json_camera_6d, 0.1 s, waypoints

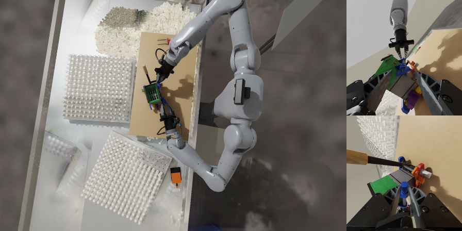R -93 -210 996, -50 63 59, 68 -14 72, 16. L -56 -64 992, -27 -96 4, 56 -12 82, 52. Camera 1167, 0 -7 -100
{"right": {"position": [-0.093, -0.210, 0.996], "rotation": [-0.544, -0.759, 0.358, 0.677, -0.145, 0.722], "gripper": 0.016}, "left": {"position": [-0.056, -0.064, 0.992], "rotation": [0.784, -0.245, -0.570, 0.559, -0.118, 0.821], "gripper": 0.052}}

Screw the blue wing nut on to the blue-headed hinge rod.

{"right": {"position": [-0.093, -0.209, 0.996], "rotation": [-0.539, -0.762, 0.360, 0.678, -0.138, 0.722], "gripper": 0.000}, "left": {"position": [-0.058, -0.064, 0.993], "rotation": [0.444, -0.170, -0.880, 0.850, -0.233, 0.473], "gripper": 0.053}}
